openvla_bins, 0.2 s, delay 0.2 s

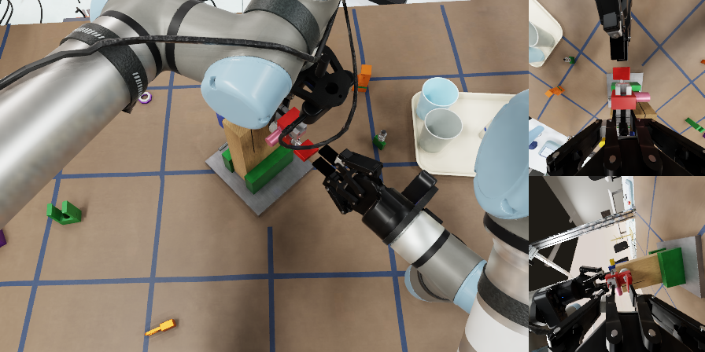R 100 -31 669, -70 -65 29, -19 56 81, 30. L 20 -114 675, -7 31 95, -73 64 -26, 27. Camera 809, -4 -41 -91

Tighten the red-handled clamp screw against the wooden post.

125 128 134 131 135 129 88 128 128 128 128 128 128 0
